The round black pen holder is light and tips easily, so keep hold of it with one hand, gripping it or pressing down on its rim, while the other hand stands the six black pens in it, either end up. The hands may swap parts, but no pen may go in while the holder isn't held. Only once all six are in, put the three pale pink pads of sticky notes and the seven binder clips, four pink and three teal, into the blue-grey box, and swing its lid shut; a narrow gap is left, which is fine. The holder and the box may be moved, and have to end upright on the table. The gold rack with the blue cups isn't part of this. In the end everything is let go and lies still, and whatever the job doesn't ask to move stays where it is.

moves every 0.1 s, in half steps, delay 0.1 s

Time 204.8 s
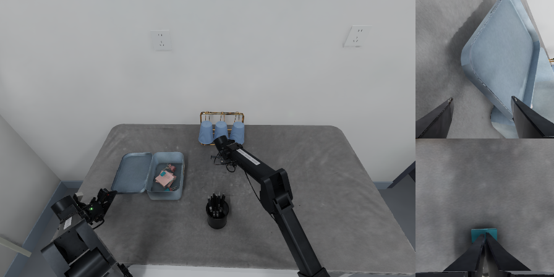C545 R524710419508585552599501484000 L402692360521551583551422535053

R500506500
R500506500
R500504500
R500504500
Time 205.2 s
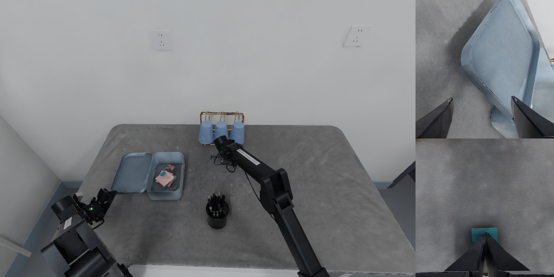C545 R524710419507585553599501484000 L402692360521551583551422535053

R498504499
R498504499
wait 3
R501502498497500500530
R501502498497500500530
R502504497498500499520
hold
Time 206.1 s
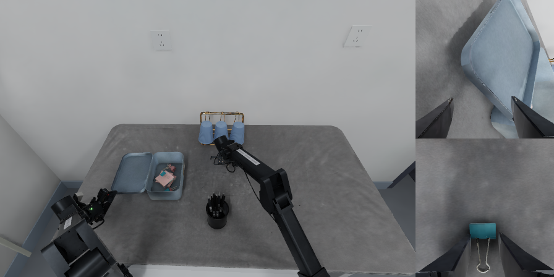C545 R524711418507586551599501485028 L402692360521551583551422535053

R500494503
R502494501
R502494501
R502496501
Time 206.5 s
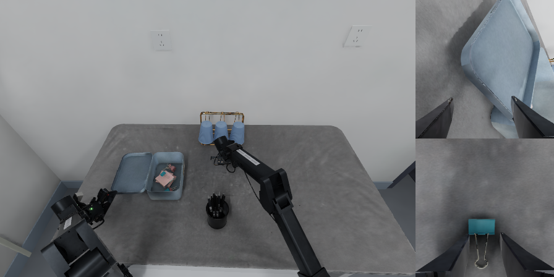C545 R524711419507586551599501485028 L402692360521551583551422535053

R502496501
R498472486502500501521
R496450472502500501521
R489434464502500501511
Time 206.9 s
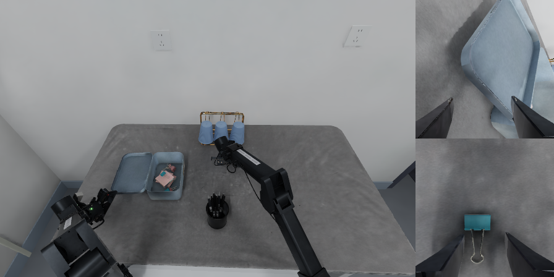C545 R524708416508586551599500485048 L402692360521551583551422535053

R487432460
R493448460
R497458465
R499476482
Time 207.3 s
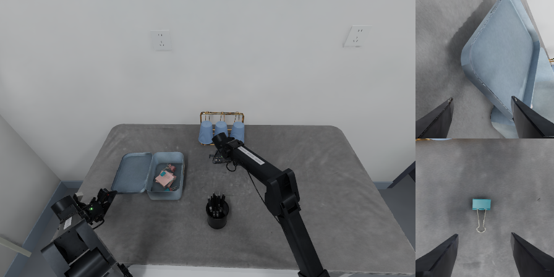C545 R522696409507585552599500486048 L402692360521551583551422535053

R499492492
hold
hold
hold
